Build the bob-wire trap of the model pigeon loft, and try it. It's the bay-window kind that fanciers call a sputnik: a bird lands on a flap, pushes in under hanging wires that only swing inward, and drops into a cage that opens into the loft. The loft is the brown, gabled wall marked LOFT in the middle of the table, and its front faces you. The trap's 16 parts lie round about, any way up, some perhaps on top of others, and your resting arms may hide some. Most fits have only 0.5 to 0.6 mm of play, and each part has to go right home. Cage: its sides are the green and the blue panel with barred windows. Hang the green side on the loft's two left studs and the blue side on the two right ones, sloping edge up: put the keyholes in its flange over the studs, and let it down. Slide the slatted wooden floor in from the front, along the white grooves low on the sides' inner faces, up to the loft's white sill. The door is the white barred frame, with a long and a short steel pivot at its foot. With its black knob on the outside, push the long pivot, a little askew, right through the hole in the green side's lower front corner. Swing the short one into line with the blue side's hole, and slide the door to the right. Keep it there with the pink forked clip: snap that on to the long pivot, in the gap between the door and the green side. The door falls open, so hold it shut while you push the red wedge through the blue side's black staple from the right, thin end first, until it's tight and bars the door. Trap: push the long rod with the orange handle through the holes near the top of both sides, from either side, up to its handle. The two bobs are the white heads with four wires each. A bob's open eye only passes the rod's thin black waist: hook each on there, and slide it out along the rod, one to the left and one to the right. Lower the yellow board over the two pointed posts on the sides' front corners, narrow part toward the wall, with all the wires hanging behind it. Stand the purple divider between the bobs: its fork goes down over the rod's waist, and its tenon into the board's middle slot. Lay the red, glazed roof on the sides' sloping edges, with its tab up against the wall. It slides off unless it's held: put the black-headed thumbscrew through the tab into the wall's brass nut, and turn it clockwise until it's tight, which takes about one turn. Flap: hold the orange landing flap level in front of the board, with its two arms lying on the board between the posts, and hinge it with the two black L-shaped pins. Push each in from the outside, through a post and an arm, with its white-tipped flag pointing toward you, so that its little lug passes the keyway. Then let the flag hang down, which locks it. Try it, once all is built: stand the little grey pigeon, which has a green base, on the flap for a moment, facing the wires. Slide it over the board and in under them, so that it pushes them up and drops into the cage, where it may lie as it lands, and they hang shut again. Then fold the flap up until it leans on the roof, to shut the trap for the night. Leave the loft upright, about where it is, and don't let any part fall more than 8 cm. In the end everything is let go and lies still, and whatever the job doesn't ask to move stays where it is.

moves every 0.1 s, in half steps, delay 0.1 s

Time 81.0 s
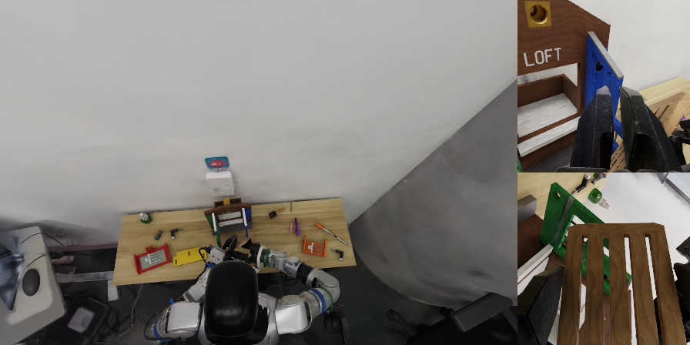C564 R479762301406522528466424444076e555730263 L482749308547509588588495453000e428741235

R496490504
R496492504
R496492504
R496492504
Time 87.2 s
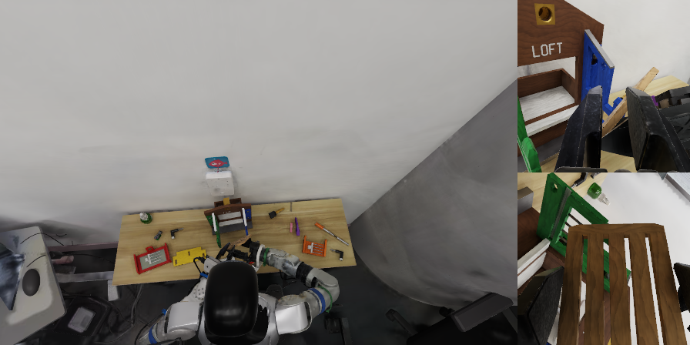C564 R479761302406520529466425443076e555730264 L478747298548508587588493452015e424736228

R499502493 L484504488500496504500
R501504494 L484502488
R500504496 L483500489
R500506496 L487498496
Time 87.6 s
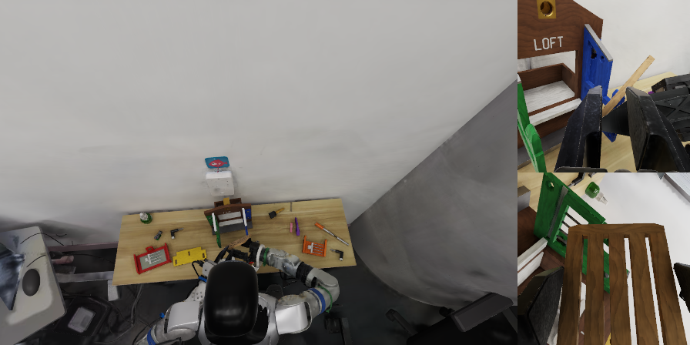C564 R478761302406519529467425443076e555730264 L477748295548510587588493452015e423734226

R502506496 L488496501
R501506498 L489496504504496502500
R501504498 L489496504504496502500
R501504498 L491496504504496502500
R501504498 L491496504503496504500
R501504498 L491496504504496502500
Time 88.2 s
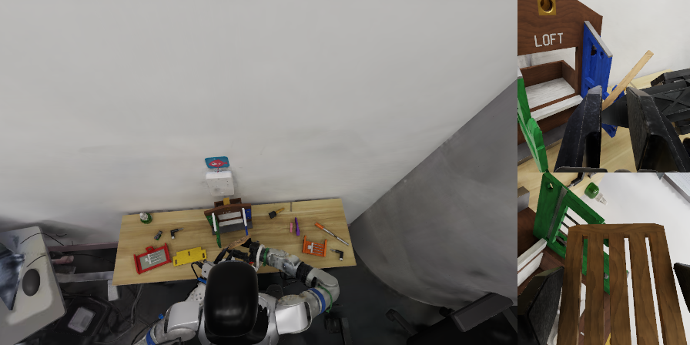C564 R478761302406519528467424443076e555730264 L477748295548511587588494452015e423733225

R501504498 L494496504
R501504498 L496494503
L497496501
hold
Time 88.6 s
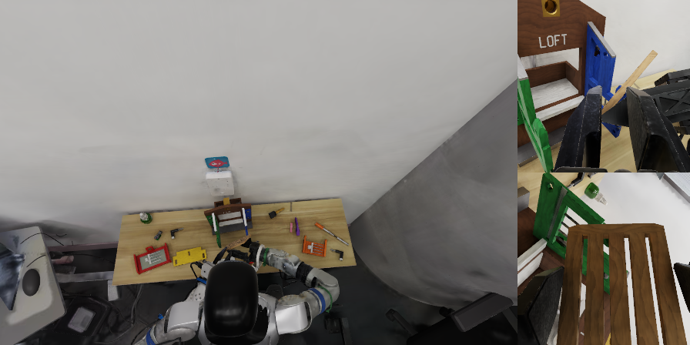C564 R478761302406519528467424443076e555730264 L476748295547510588588494453015e423733225

hold
hold
hold
L496498491
L491498482
